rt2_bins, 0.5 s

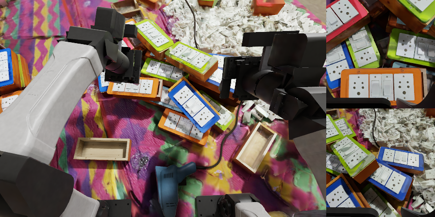R 332 -208 219, 72 0 -69, 1 -100 1, 72. L 404 111 143, 42 -12 -90, -16 -99 5, 58. Camera 114 7 613, 37 -2 -93, -3 -100 1

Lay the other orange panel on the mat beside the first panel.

0 128 128 128 128 128 128 6 128 128 128 128 128 129 53
